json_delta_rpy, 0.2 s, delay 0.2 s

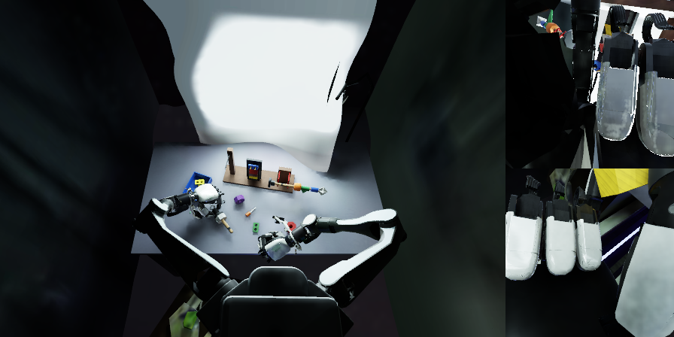R 230 13 49, 16 19 -97, 74 -68 -1, 44, tips 42 111 74, 46 40 80, 22 79 11, 36 77 -2, 48 77 -19. L 362 249 25, -40 -49 -77, 75 -66 3, 25, tips 21 -98 80, 21 -47 81, 16 -73 18, 32 -72 8, 49 -71 -4. Camera -127 50 1248, 51 3 -86, 6 -100 0

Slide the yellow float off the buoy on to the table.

{"right": {"position": {"x": 0.3, "y": -1.6, "z": -6.5}, "grip": 0.29}, "left": {"grip": 0.11}}
